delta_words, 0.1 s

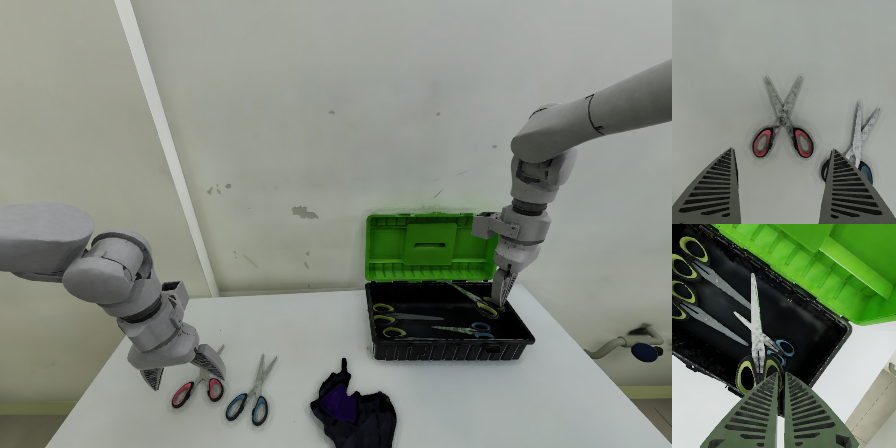R 391 490 474, 5 100 -4, 82 -2 57, 5. L -305 559 323, -2 99 11, 99 0 15, 119. Base. Camera 626, 0 50 86, 100 1 0

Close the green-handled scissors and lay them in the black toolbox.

R right 5 down 11 away 2 tipaway 1 ccw 1 tipright 1 close 5 L down 9 away 2 tipaway 0 open 1 B500500500
